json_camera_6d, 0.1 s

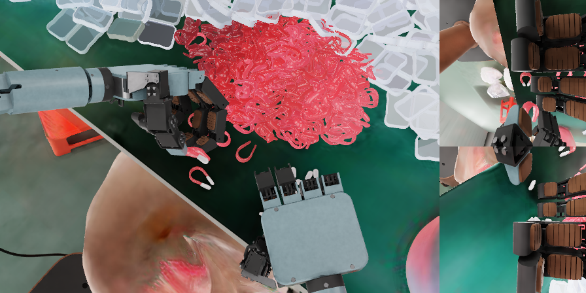R 73 97 747, -1 27 96, -21 94 -26, 27, tips -72 -77 104, -75 -113 112, -52 -124 110, -14 -82 62, 5 -92 53. L -36 6 729, 13 97 20, 55 -24 80, 17, tips -67 82 99, -72 115 108, -45 112 101, -12 82 61, 8 92 52. Camera 756, 1 -33 -94
{"right": {"position": [0.073, 0.097, 0.747], "rotation": [0.977, 0.209, -0.043, -0.213, 0.941, -0.263], "gripper": 0.027, "thumb": [-0.072, -0.077, 0.104], "index": [-0.075, -0.113, 0.112], "middle": [-0.052, -0.124, 0.110], "ring": [-0.014, -0.082, 0.062], "little": [0.005, -0.092, 0.053]}, "left": {"position": [-0.036, 0.006, 0.729], "rotation": [-0.823, -0.005, 0.568, 0.553, -0.237, 0.799], "gripper": 0.017, "thumb": [-0.067, 0.082, 0.099], "index": [-0.072, 0.115, 0.108], "middle": [-0.045, 0.112, 0.101], "ring": [-0.012, 0.082, 0.061], "little": [0.008, 0.092, 0.052]}}

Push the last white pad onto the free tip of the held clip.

{"right": {"position": [0.070, 0.096, 0.746], "rotation": [0.979, 0.196, -0.051, -0.202, 0.949, -0.241], "gripper": 0.029, "thumb": [-0.071, -0.077, 0.104], "index": [-0.075, -0.113, 0.112], "middle": [-0.052, -0.125, 0.110], "ring": [-0.014, -0.082, 0.062], "little": [0.005, -0.092, 0.053]}, "left": {"position": [-0.036, 0.005, 0.729], "rotation": [-0.823, -0.004, 0.568, 0.552, -0.237, 0.799], "gripper": 0.015, "thumb": [-0.068, 0.082, 0.099], "index": [-0.072, 0.115, 0.108], "middle": [-0.045, 0.112, 0.101], "ring": [-0.012, 0.082, 0.061], "little": [0.008, 0.092, 0.053]}}
